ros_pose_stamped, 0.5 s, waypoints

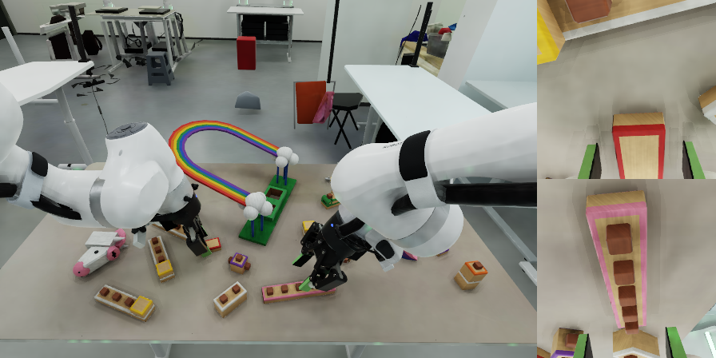R 275 -80 63, -9 52 -85, -99 -16 1, 54. L 391 141 23, 8 -25 -96, 95 32 0, 53. Camera -69 1 584, 79 -2 -61, -1 -100 2
right_pose: {position: {x: 0.2751, y: -0.0802, z: 0.0635}, orientation: {x: -0.732, y: 0.623, z: 0.213, w: 0.176}}
right_gripper: {position: 0.0541}
left_pose: {position: {x: 0.3906, y: 0.1410, z: 0.0226}, orientation: {x: 0.578, y: 0.805, z: -0.078, w: 0.107}}
left_gripper: {position: 0.0533}

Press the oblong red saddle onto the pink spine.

right_pose: {position: {x: 0.2750, y: -0.0801, z: 0.0635}, orientation: {x: -0.732, y: 0.623, z: 0.213, w: 0.176}}
right_gripper: {position: 0.0542}
left_pose: {position: {x: 0.3916, y: 0.1382, z: 0.0172}, orientation: {x: 0.578, y: 0.805, z: -0.078, w: 0.107}}
left_gripper: {position: 0.0488}
